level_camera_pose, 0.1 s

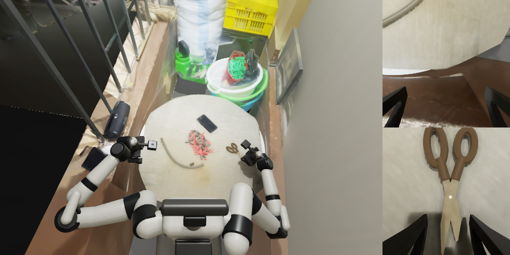R 355 1212 530, -35 86 36, 72 0 70, 46. L -229 1020 453, 17 99 0, 0 0 -100, 86. Camera 1242, 2 86 52, 100 -3 0
R589803382465586536572500570046 L443755363517599500500500400086

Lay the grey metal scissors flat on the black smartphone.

R589804383465586536572500570047 L443755363517599501500500400086
